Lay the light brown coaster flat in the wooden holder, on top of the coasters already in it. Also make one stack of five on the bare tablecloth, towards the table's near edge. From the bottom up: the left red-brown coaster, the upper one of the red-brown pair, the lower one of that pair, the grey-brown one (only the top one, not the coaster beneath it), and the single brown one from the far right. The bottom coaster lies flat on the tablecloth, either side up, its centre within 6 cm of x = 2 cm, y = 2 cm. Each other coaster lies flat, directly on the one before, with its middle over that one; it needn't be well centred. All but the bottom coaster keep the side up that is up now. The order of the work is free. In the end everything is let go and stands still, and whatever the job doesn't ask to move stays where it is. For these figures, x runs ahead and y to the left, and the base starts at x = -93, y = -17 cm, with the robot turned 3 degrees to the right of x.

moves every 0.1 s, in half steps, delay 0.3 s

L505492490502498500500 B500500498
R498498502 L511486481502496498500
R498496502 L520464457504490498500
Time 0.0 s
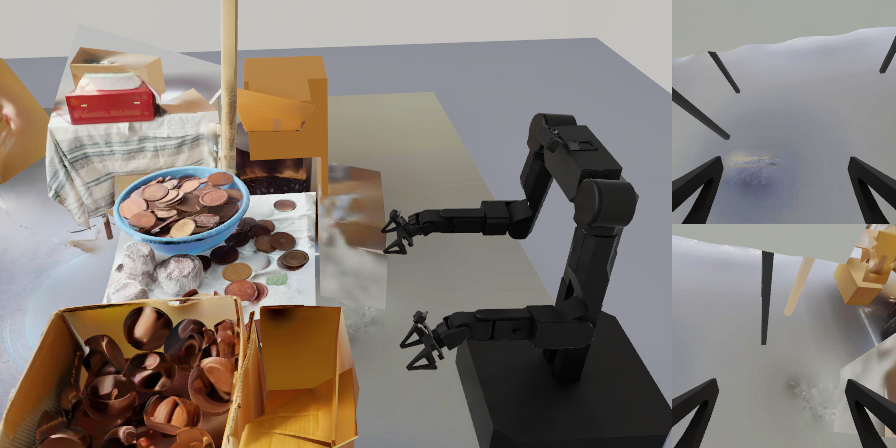C534 R540833719416554507498485599099e657807729 L546828576415550484492517598099e665807579

L530448438504486498500
L541432414504482498500
L547424405506478496500
L552412395506476496500
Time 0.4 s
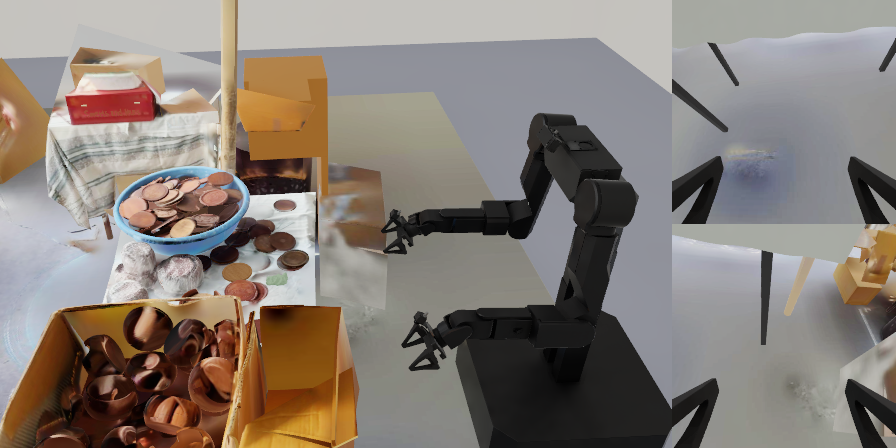C534 R540833720416554507499485599099e657807729 L549825572418555482487513598099e666806578

L552406393506476498500
L554404387506474498500
L556406391506474496500
L550406397506476496500
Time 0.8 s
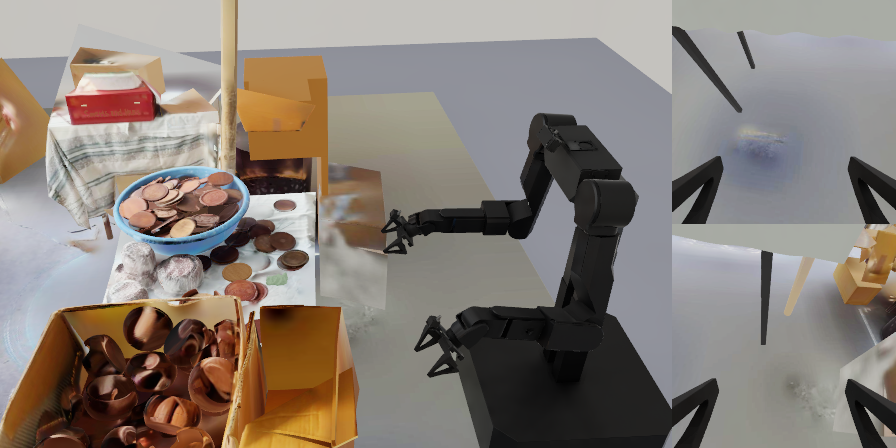C534 R540833720416554507499485599099e657807729 L558812554426562475473506596099e669804572

L544406400504478498500
L533412412502482502500
L530424424502484500500
L523446445502488500500
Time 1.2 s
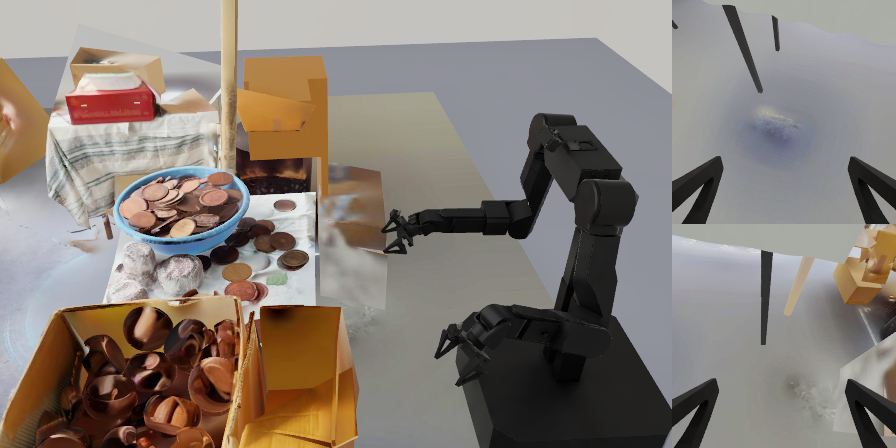C534 R540833720416555507499485599099e657807729 L570799535436570469458502591099e670801564

L512454461500492504500e502474458
L505472480498494504500e506480470
L503482488492498500500
L498494504
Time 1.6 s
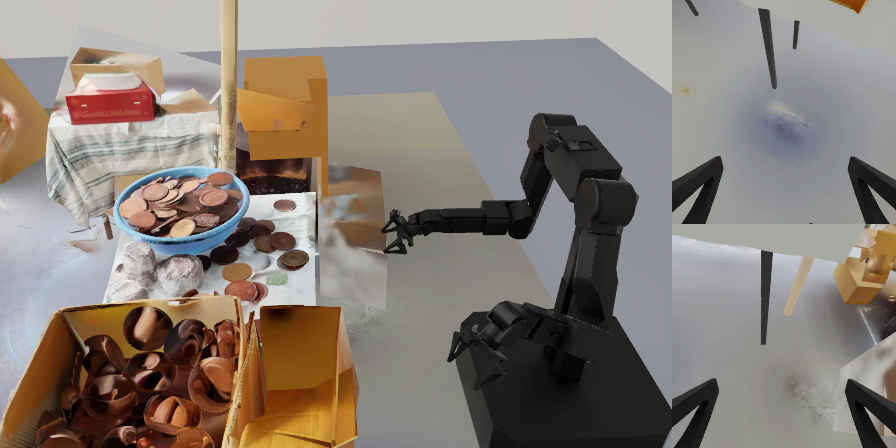C534 R540833720416555507499485599099e657807729 L574790524439572467450497586099e669797557

L500496504
L500496502
L500494502
hold
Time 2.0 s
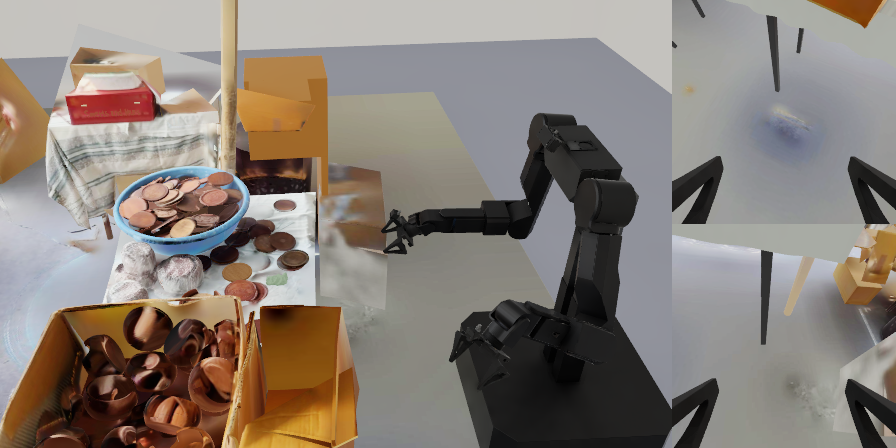C534 R540833720416555507499485599099e657807729 L575788522439571465449499586099e669795554

hold
hold
B505500496
B510500492
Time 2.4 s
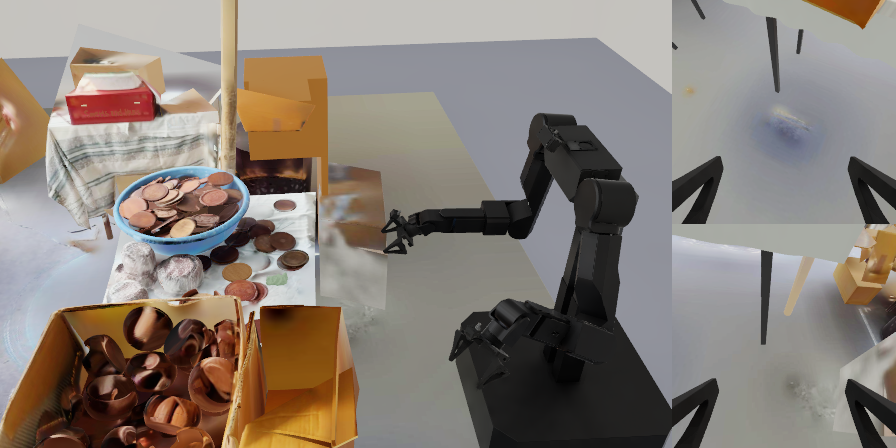C534 R540833720416555507499485599099e657807729 L575787523439571464449499586099e668795554

B514501489
B518501487
B520501486
B520501486
B521501486
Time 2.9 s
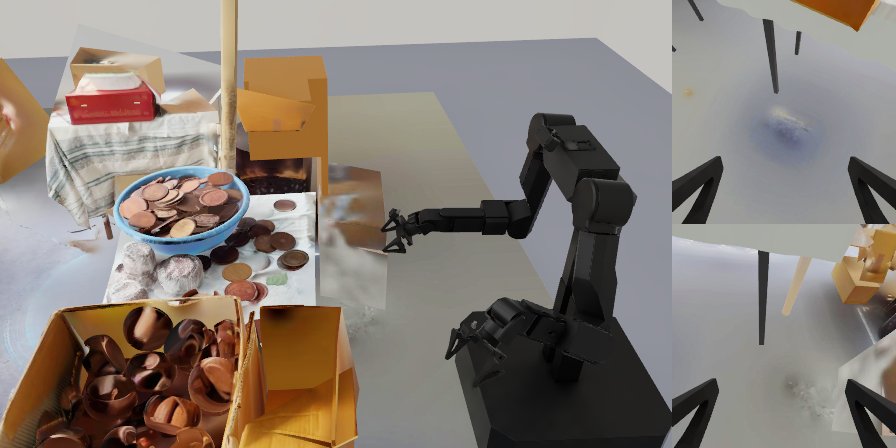C534 R539833722417555508500485599099e656807729 L570787525439571465450500587099e665795554

B521501486
B521501486
B520502486
B520502486
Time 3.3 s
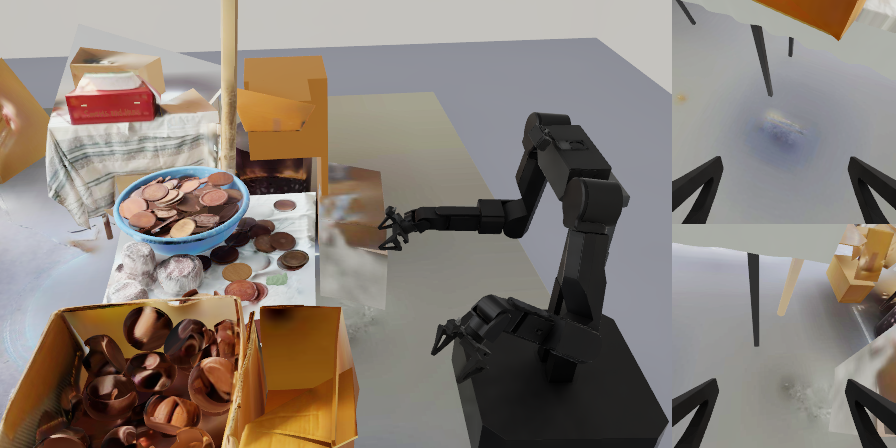C534 R536833726417555511503485599099e654807730 L562787528438571467453500588099e658795555

B520502486
B520501486
B520501486
B520501486
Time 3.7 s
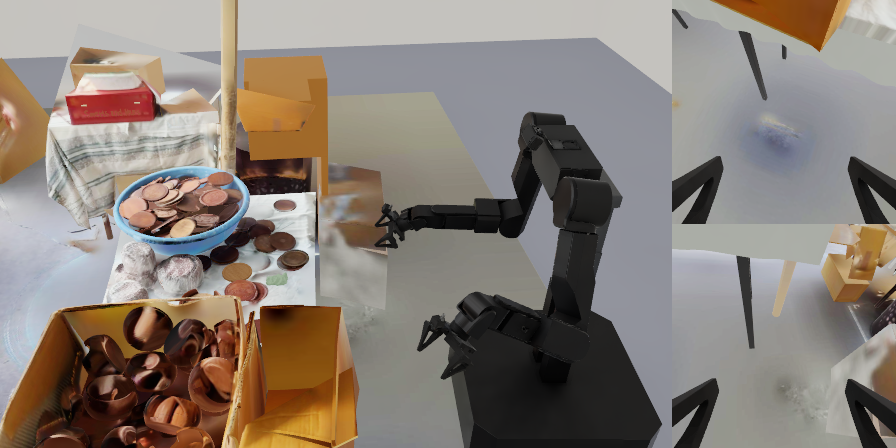C534 R533833730417555513506485599099e651807731 L553787531437571469455500590099e650795556

B521501486
B521501486
B521501486
B521501486
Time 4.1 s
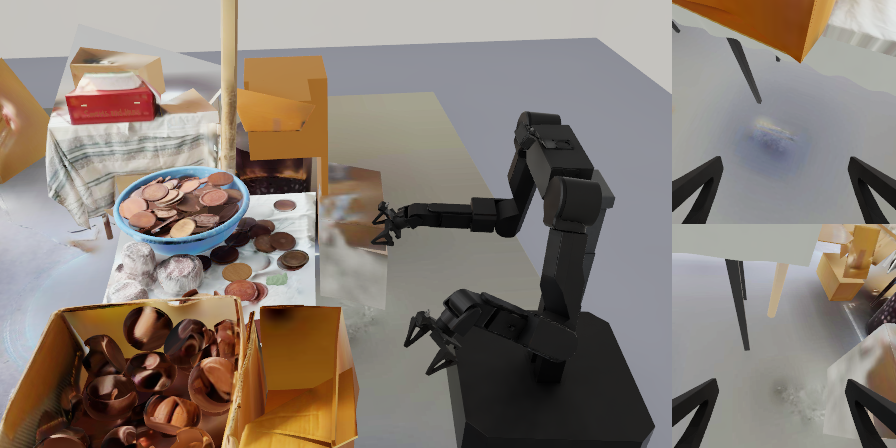C534 R531833734418555515509485599099e648807732 L545787535436571470458500591099e642795556

B520500486
B520500486
B520500486
B520500486
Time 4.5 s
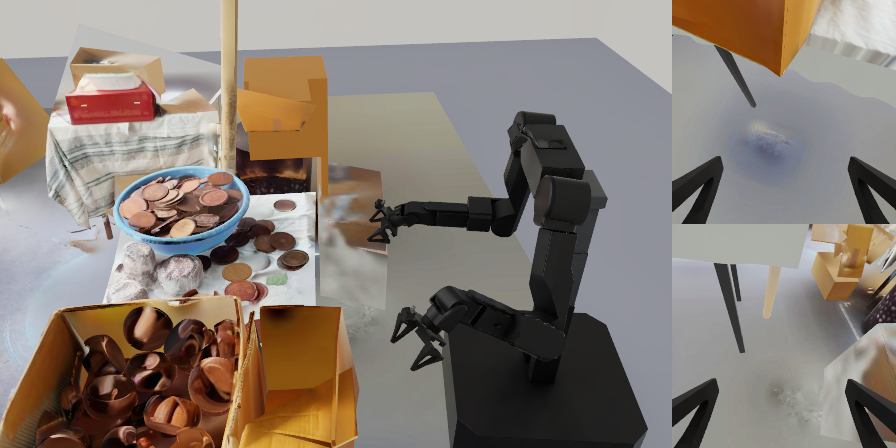C534 R528833738418555518511485598099e645807732 L537787538435571472461500592099e635795557

B521500486
B521500486
B521500486
B521500486
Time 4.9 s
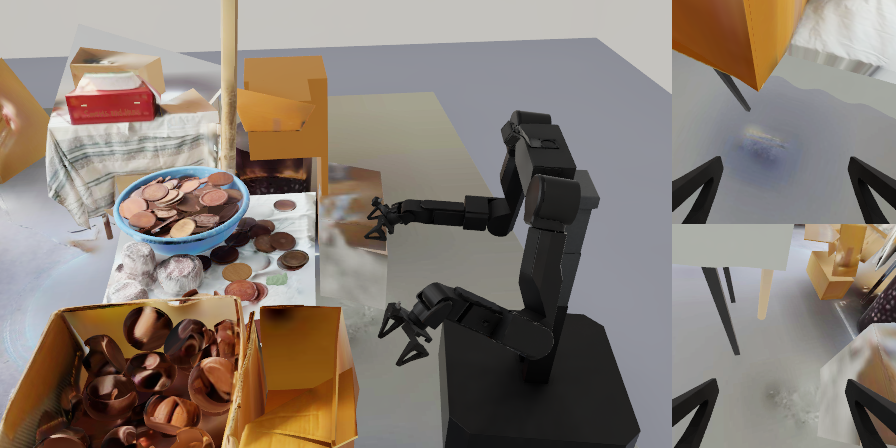C534 R526833743419555520514485598099e643807733 L529787543434571474463500593099e627795559

B520500486
B520500486
B520500486
B520500486
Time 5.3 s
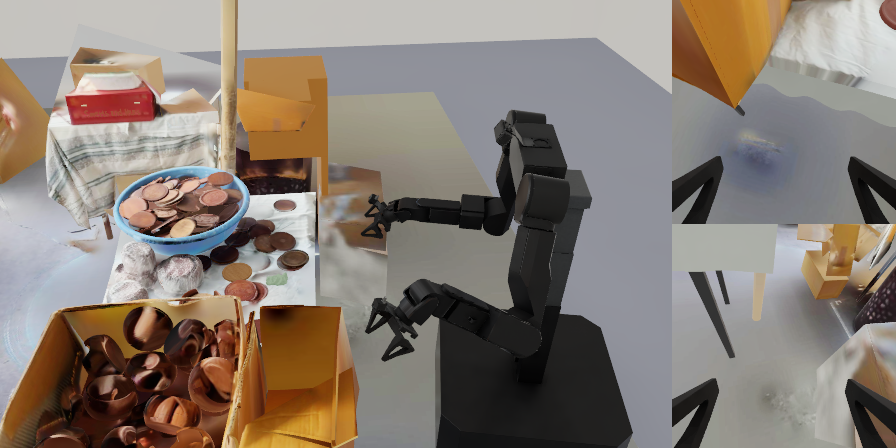C534 R523833747419555522517485597099e640807734 L521787547434571476466500594099e619795560

B521499486
B521499486
B521500486
B521500486
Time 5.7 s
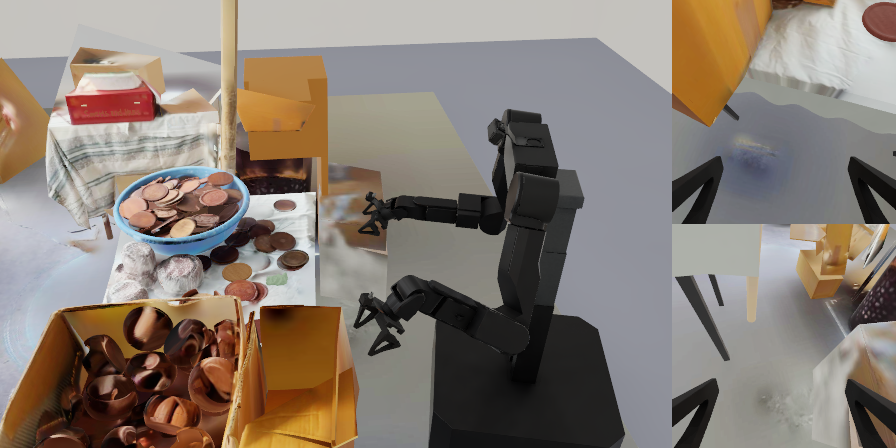C534 R521833751420555525520485597099e638807735 L513787552433571478469500595099e612795562

B521500486
B521500486
B520500486
B520500486
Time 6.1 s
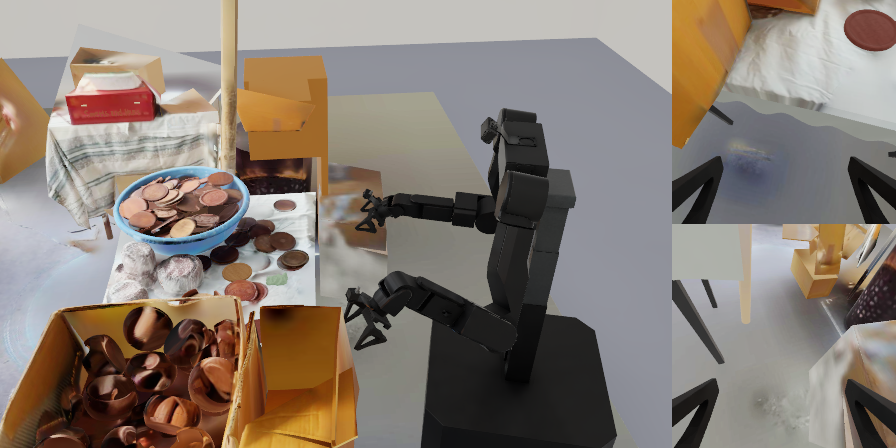C534 R519833756421555527523485596099e635807737 L505787556432571480471500596099e604795564

B520500486
B521500486
B521500486
B521500486
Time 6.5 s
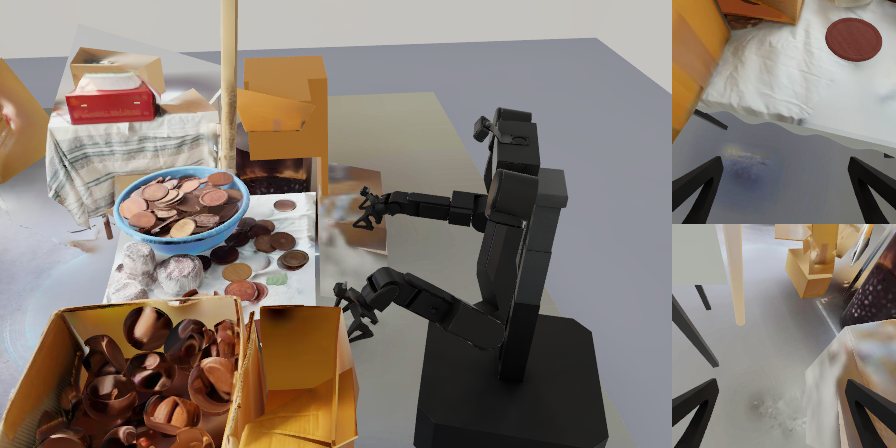C534 R517833761421555529525485596099e633807738 L498787562432571482474500597099e597795567

B521500486
B521500486
B521500486
B521500486
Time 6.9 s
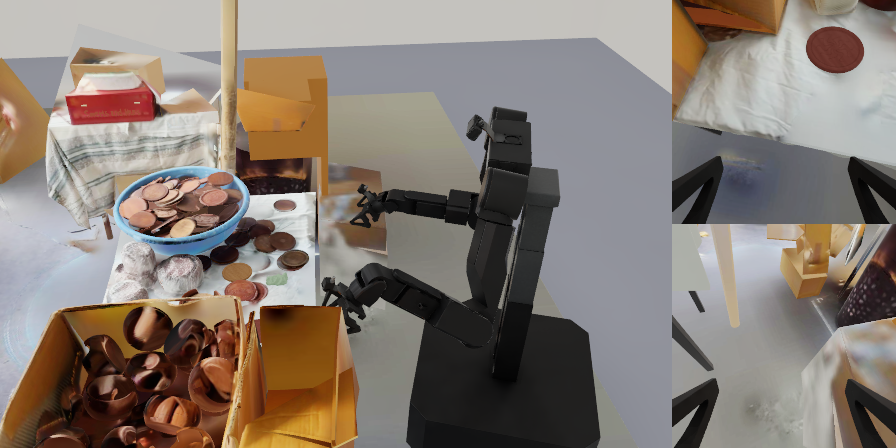C534 R515833765422555531528485595099e630807739 L490787567431571484477500597099e590795569

B521500486
B520500486
B520500486
B520500486
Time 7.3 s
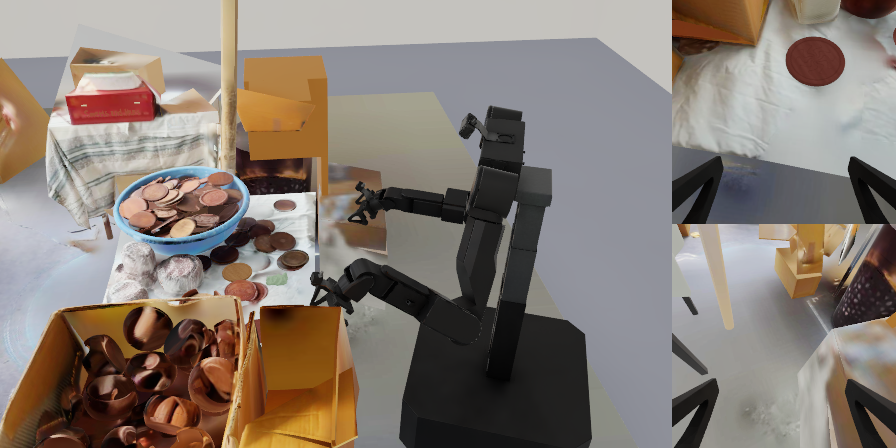C534 R514833770423555534531485594099e628807741 L483787572431571486479500598099e583795572

B520500486
B521500486
B521500486
B521500486
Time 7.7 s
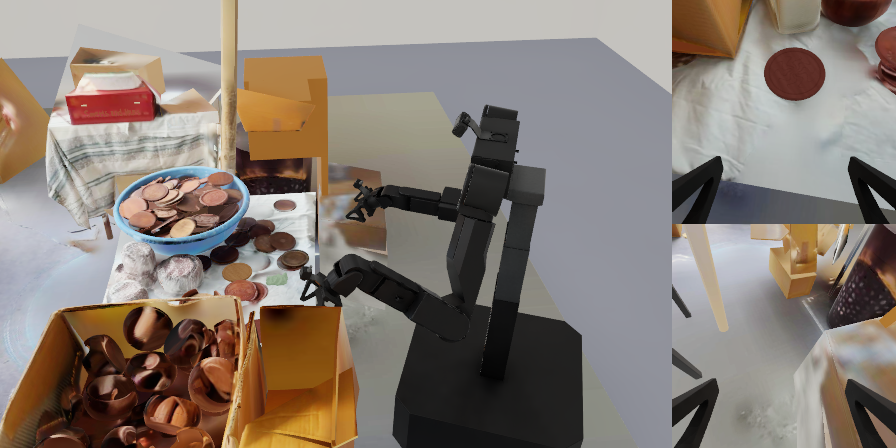C534 R512833775424555536533485593099e625807742 L476787578431571488482500598099e575795575

B521500486
B521500486
B521500486
B521500486
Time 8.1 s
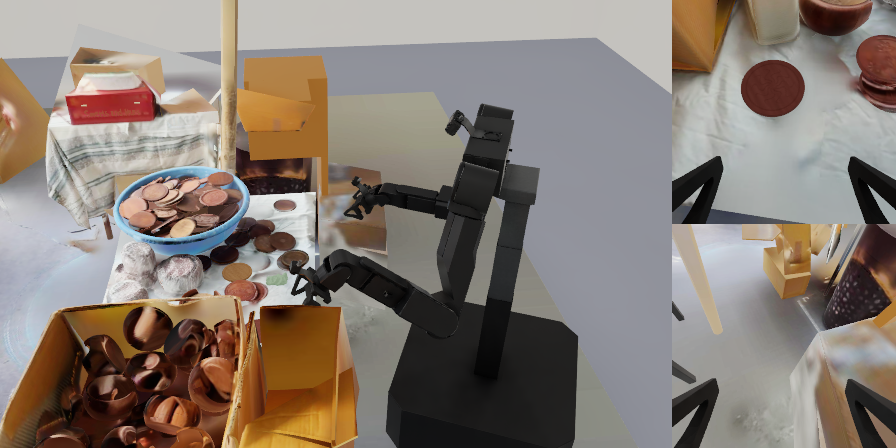C534 R511833779425555538536485592099e623807744 L469787584430571489485500599099e568795578

B521500486
B521500486
B521500486
B516500490
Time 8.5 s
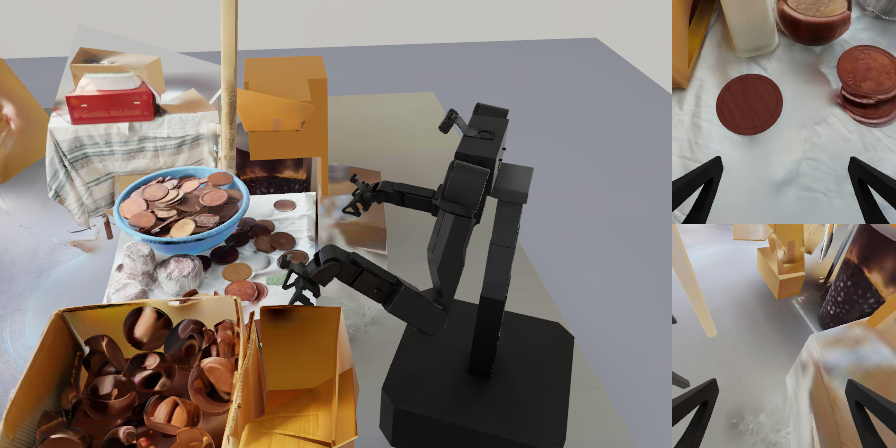C534 R510833784426555540538485591099e621807746 L462787590430571491488500599099e561795581

B511500494
B506500497
hold
hold
